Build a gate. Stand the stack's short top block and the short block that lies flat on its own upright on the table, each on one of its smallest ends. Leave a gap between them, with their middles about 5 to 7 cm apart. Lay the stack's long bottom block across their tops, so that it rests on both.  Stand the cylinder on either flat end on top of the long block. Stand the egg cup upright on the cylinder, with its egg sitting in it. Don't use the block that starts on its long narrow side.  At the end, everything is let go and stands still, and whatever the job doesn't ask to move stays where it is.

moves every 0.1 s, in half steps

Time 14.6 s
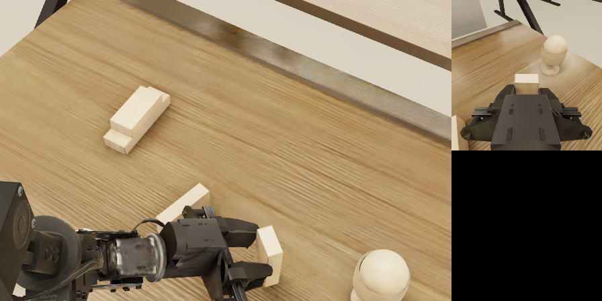C552 R505631322585543529468499595029

hold
hold
R500504498
R500512498
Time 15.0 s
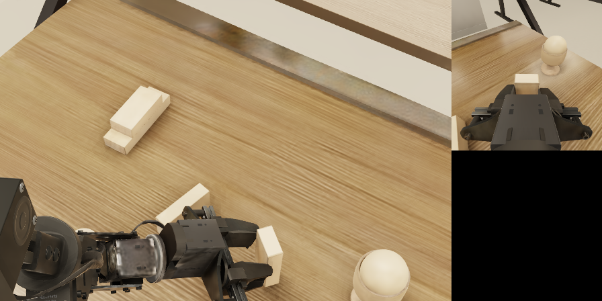C552 R505631322586542530468499595029

R500510498
R500512498
R500512500
R500510498
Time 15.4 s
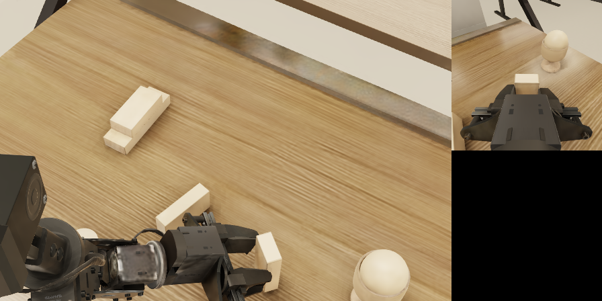C552 R505633322586543530468499595029

R500508498
R500508500
R500510498
R500508498
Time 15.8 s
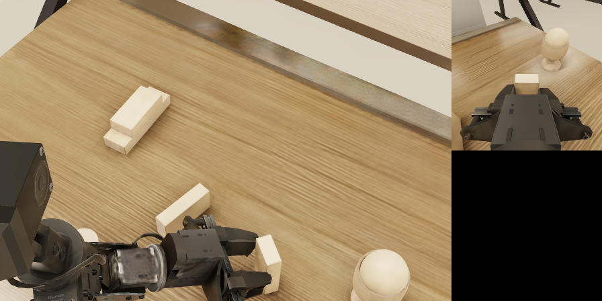C552 R505634322586541530468499595029

R500508498
R500506498
R500500500
R500500500500500500490
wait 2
R500500500500500500523
